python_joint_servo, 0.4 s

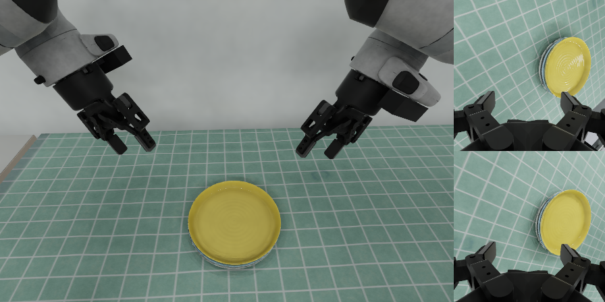R joints 6 4 7 -143 37 133 94, 408 -127 145, -19 41 -89, -38 81 46, 85. L joints 0 0 -1 -143 -32 127 3, 412 217 159, -18 -42 -89, -38 -80 46, 85. Camera 80 45 481, 71 0 -71, -1 -100 -1
right.servo_j([0.101, 0.063, 0.126, -2.488, 0.652, 2.330, 1.640])
right.gripper.move(0.085)
left.servo_j([0.000, 0.006, -0.010, -2.495, -0.562, 2.220, 0.051])
left.gripper.move(0.085)

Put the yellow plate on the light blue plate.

finish()
